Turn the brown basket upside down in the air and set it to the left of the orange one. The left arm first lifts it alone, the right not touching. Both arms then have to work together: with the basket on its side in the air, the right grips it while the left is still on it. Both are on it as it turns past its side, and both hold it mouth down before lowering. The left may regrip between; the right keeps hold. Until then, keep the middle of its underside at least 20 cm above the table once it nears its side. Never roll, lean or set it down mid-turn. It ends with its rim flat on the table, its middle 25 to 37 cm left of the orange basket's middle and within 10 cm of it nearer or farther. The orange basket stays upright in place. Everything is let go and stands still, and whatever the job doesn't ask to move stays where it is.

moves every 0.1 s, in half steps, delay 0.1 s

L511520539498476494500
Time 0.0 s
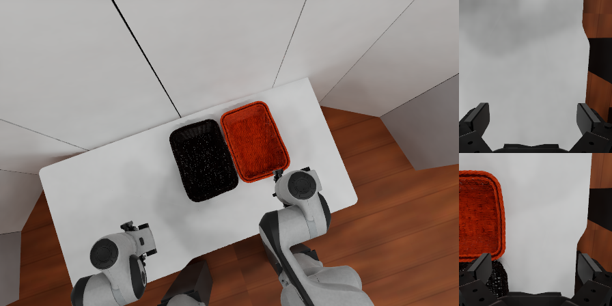C583 R547804255499600497533498406085e587719145 L429805212500600496535496406085e469718105

L520542576495452490500
L534568623491424481500
L540592656486408475500
L542608676482400472490
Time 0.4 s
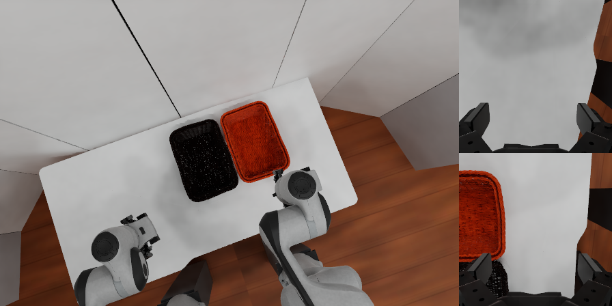C583 R547804255499600497533498406085e587719145 L433810223507600499561495421085e466715116

L539616684480396470490
L541618684480392468481
L542616682482390468490
L544612678484390469482
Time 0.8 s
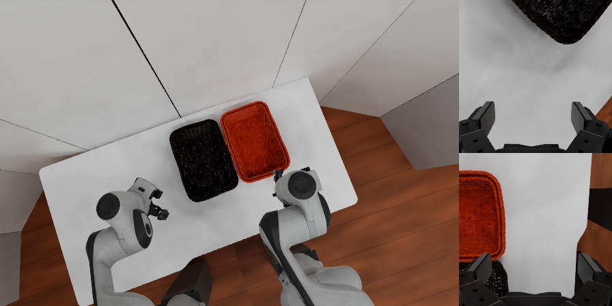C583 R547804255499600497533498406085e587719145 L440826249522598500591480465066e457712144

L548608674486390469490
L547596658488400473489
L547588642488410475500
L534560599491440481500
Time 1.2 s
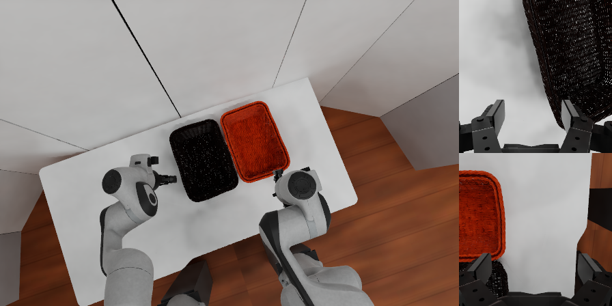C583 R547804255499600497533498406085e587719145 L446840271532594509593467516054e450717166

L521536560495464488500
L511514533498482494500
L507502519500488496500
L507500513500492496500
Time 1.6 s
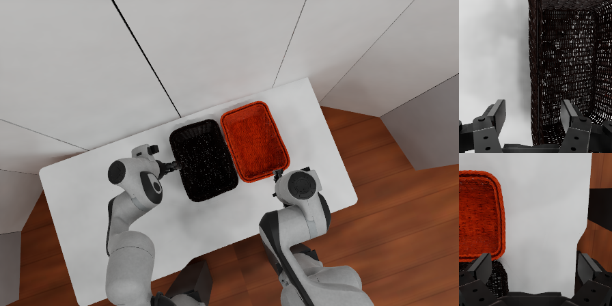C583 R547804255499600497533498406085e587719145 L448844277534593511589464528054e448721174

L507502509500494496500
L505504506
L506506504
L504506504
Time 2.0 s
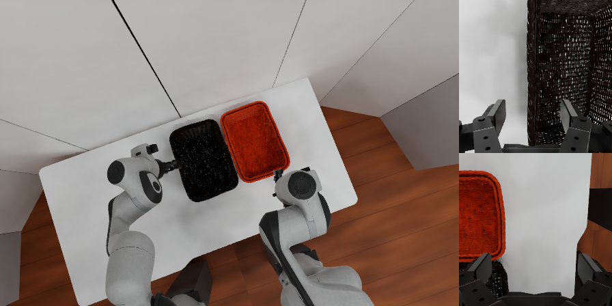C583 R547804255499600497533498406085e587719145 L449844278535593512588462530054e448721174

L502506504
L500506502
L500504502
hold
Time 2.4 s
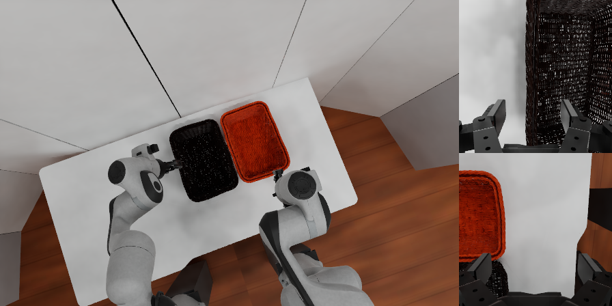C583 R547804255499600497533498406085e587719145 L449844278536593512587462531054e448721175

hold
hold
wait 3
L512532503
L523564508
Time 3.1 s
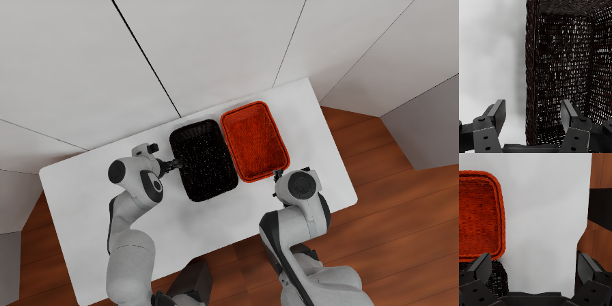C583 R547804255499600497533498406085e587719145 L449845279536593512587462531054e448722176

L529584510
L533592511
L527576508500502500495
L519556510502504500495
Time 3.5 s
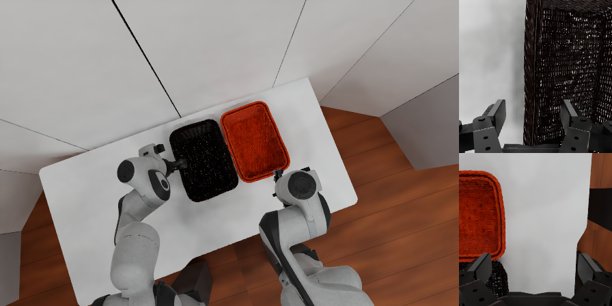C583 R547804255499600497533498406085e587719145 L454857280535593512587463533054e448725182

L509526509502504500482
L503508508504504500486
L500496506504504498487
L500494504
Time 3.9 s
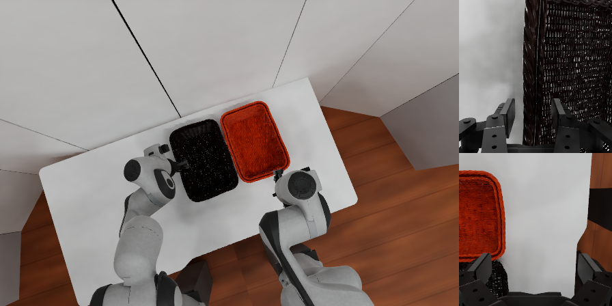C583 R547804255499600497533498406085e587719145 L455861281535593512587463533036e447728185

L500494502
L498496500
L498496500
hold
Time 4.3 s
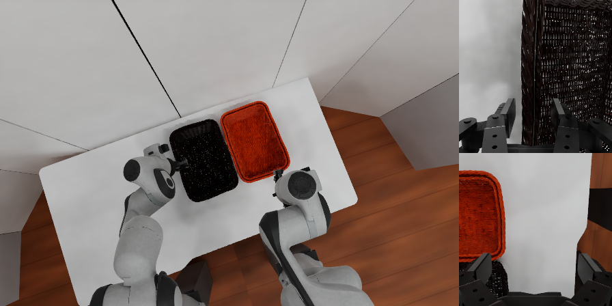C583 R547804255499600497533498406085e587719145 L456861281535593512587463532036e447728185

hold
hold
hold
hold
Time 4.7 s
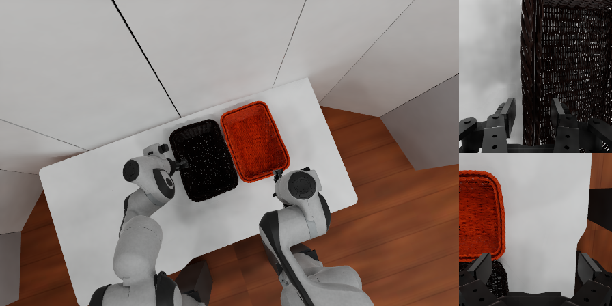C583 R547804255499600497533498406085e587719145 L455861281536593513587462531036e447728185

hold
hold
L502498498500500500464
L502498498500500500464
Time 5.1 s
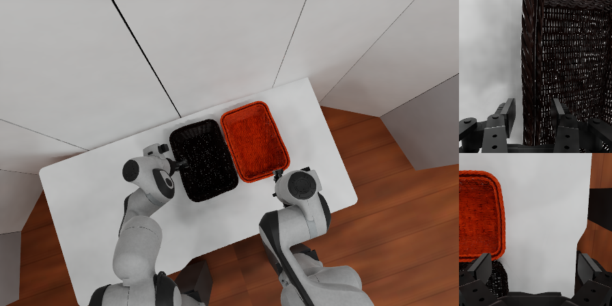C583 R547804255499600497533498406085e587719145 L455861281536593513587462531035e447728185

L500498498500500500464
L500498498500500502480
L500498498500500502484
L500498498500500502484
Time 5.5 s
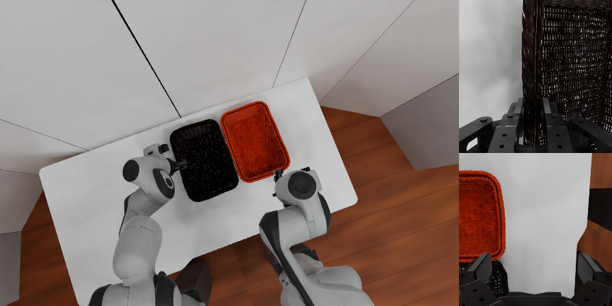C583 R547804255499600497533498406085e587719145 L455861281536593513587462531016e447727185

L500498498500500502484
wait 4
R496500500496496506500 L500470496
R492500501489492511500 L500442494
R484500501482486519500 L501404482
R476500502474480524500 L503376468
R468502503466476529500 L502350444480498496490
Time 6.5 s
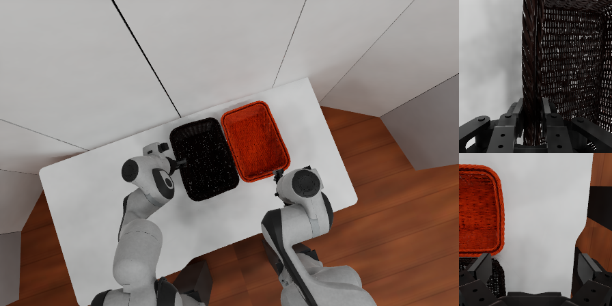C583 R547804255493600493538496408085e588718148 L456851282536592514588461529015e449724179

R461504507461472533500 L502336424467496491490
R455504510457470537500 L498336402455496488490
R451506512455468538500 L493342391449496486490
R447504512455468538500 L490360381443494485490
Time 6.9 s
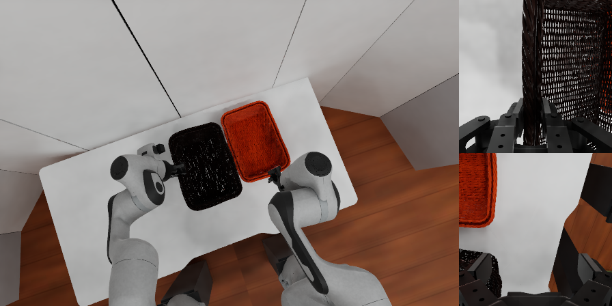C583 R542803254478594474552489415085e588715159 L459827269543590498585461536015e452717166

R443504511455466538500 L486374372441494485490
R437504509455466538500 L481390362439494483490
R431502509453464540500 L479400356437496483490
R421502506450462544492 L474410351433496483490
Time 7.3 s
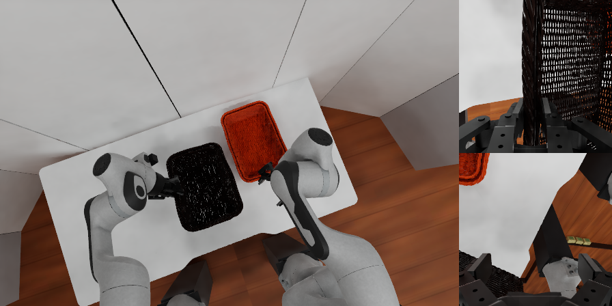C583 R534803253467580451568484428085e583712176 L459808248552581473580464548015e452714157

R413502507450460546492 L470416349429496480490
R401504506448460546484 L464430369427496480490
R395506504448458548491 L459442386428496478490
R388506501448458548484 L452460426426496478490
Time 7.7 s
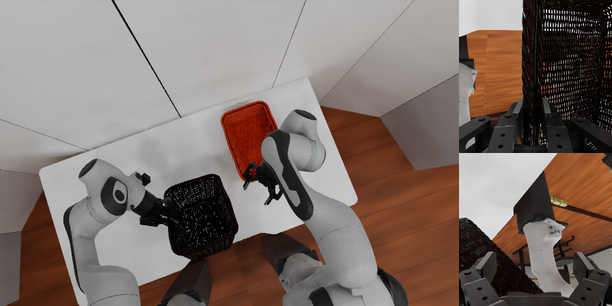C583 R521802251462556426584487447068e572714196 L456796225562560449575473560015e450714157

R384508501448458548491 L445476459424498476490
R386508501452462544488 L447492490428500476490
R390506499457464541495 L449504506432502476490
R404504500463468537500 L459508513437502479490
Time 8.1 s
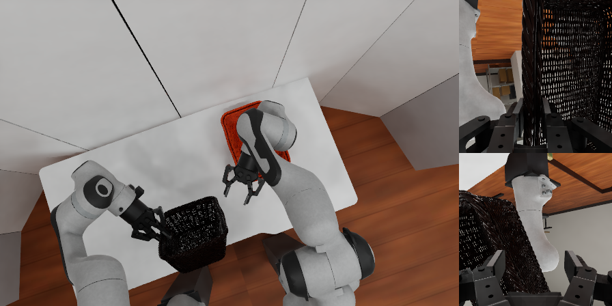C583 R505802248468527409594497466055e559722214 L452793218569534436571485568015e444718166

R416500501467472533500 L469506514443502479490
R445498506478482524500 L477498514461500487490
R469498510487490515500 L481490515475500492490
R487496511493496509500 L485482515486498495490
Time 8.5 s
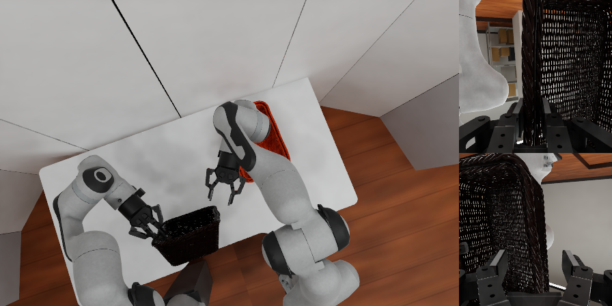C583 R495803247477512403597505478055e551730224 L449797218569515430572494569015e439724176

R495492510496500506500 L487476513490498497490
R497490508496500506500 L489476511490498497490
R498492506496502506500 L489480509490498497490
R498496506496502504500 L491486509492498495490
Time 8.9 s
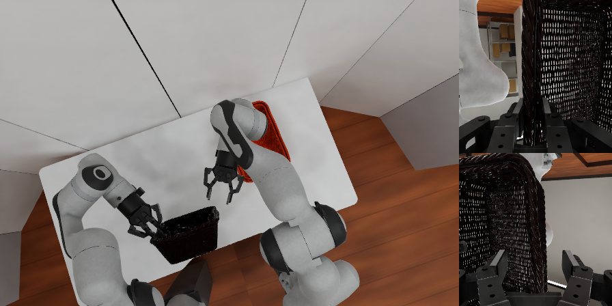C583 R494802248478511403597506478055e550731225 L449795219569514429572495569015e438725178

R498502504 L493496507494498496490
R500504504 L496502506
R498504502 L500504504
hold
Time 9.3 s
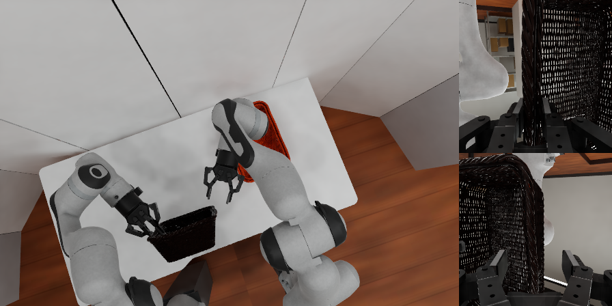C583 R494802248477510403597507477055e550732226 L447794220570511430571496570015e437726179

hold
hold
L502496498
L502498498
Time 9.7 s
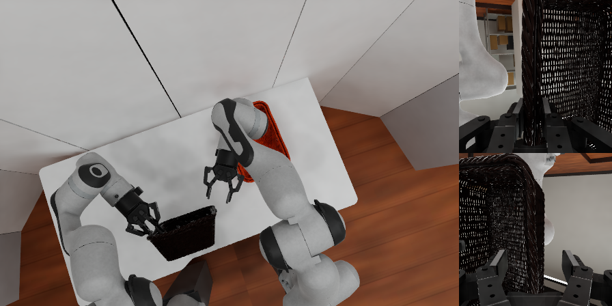C583 R494802249477509403597507477055e550732226 L447794220570510430571495570015e437726180

L502498496
L502498496
L502498496
L502498496
L502498496
L502498496
L502498496
L502500496
L502500496
L502502496
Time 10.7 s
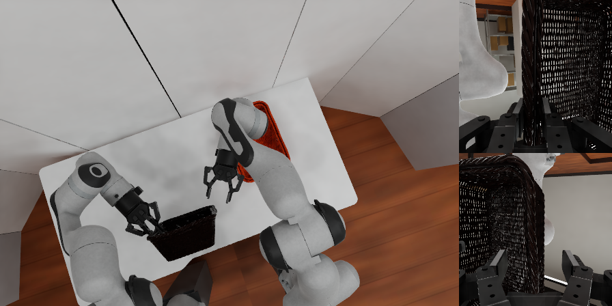C583 R494802249477509403597507477055e550732226 L448794220570511429571495570015e437726179

L500502496
L500504496
L500504496
hold
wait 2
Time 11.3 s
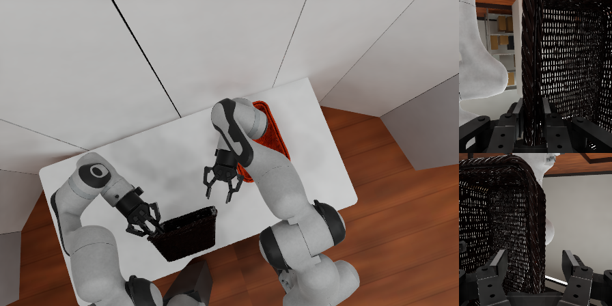C583 R494802249477509403597507477055e550732226 L448794219570510429571496570015e437726179

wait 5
R491488483498494500500
R483478466496488498500
R478480446496490498500
R477488434498492498500
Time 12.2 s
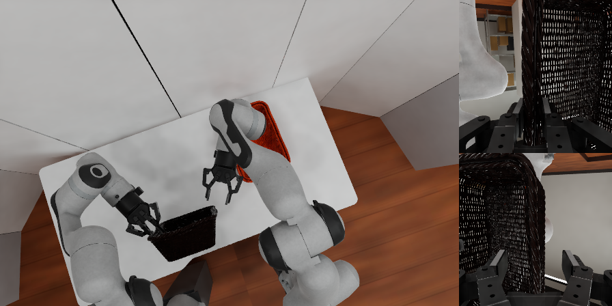C583 R492800246480508402598506481055e549732225 L448794220570511430571495570015e437726179

R481494432
R487502437
R492504455
R496504474
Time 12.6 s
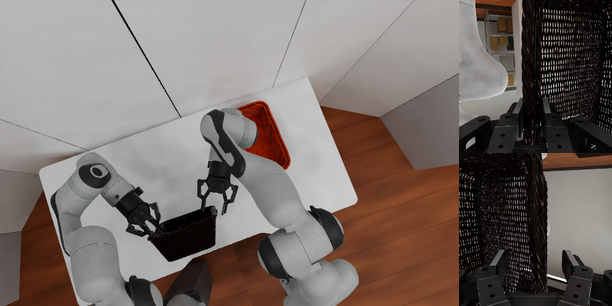C583 R490800237484507402599506484055e548729222 L448794220570511430571495570015e437726179

R497502492502506500489
R498502502502506500489
R496502506502504500460
R496502506502504500460
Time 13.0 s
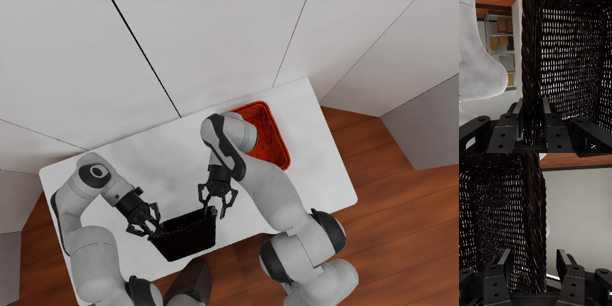C583 R491800235484507402599505484041e549728220 L448794220570511430571495570015e437726179

R496502506502504500460
R496502506502504500474
R496502506502504500484
R496502506502504500484
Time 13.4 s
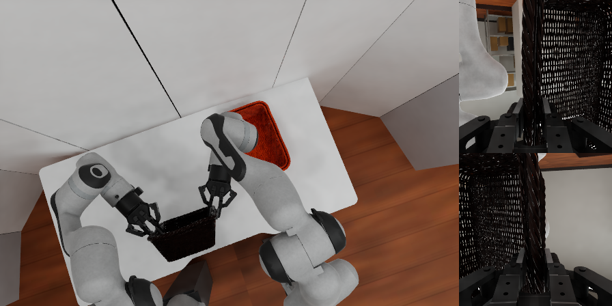C583 R491800235484507402599505484016e549728220 L448794220570511430571496570015e437726179

R496502506502504500484
R496502506
R496502506
R496502506
R496502504
R492506505490512497490 L500500506490492497490
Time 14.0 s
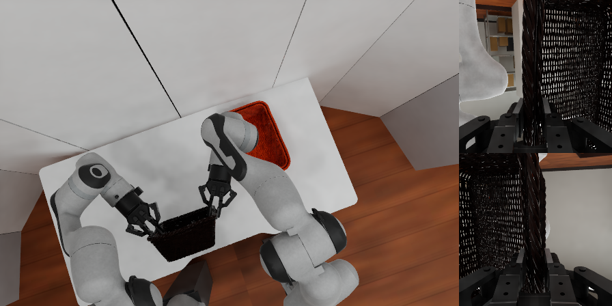C583 R491800236483507402598506484016e550728220 L448794220570511430571495570015e437726179

R487508507480520494490 L499502512481484492490
R487512509469530489490 L499506518467474489490
R489518511459534485490 L500508526455464486490
R489524513453536480490 L499512534447458484490
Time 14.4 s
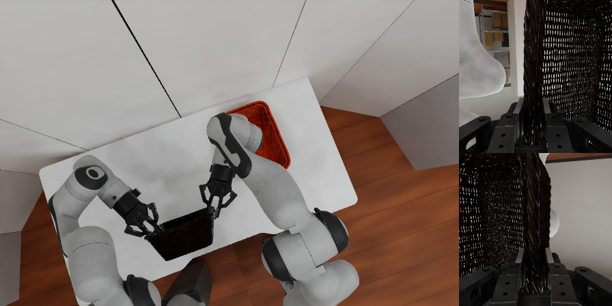C583 R489799236472498404596502472018e551728221 L446795220576505435565500576016e435728180

R489528515450538478490 L497512536443456485490
R489530513448536474490 L497512542439456487490
R487528511448534474480 L494512546439458491490
R487522507448532474479 L494512546438460493490
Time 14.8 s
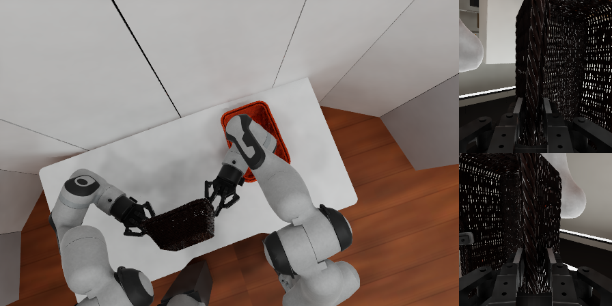C583 R488801238452480415587481455022e553729224 L445797222586485452551519584018e430731183

R488520505448530474478 L494512548438460495490
R486516501450528472478 L496512550438460497490
R486516497450526468490 L496512552438462499490
R487514493453524466490 L494514552438464501490
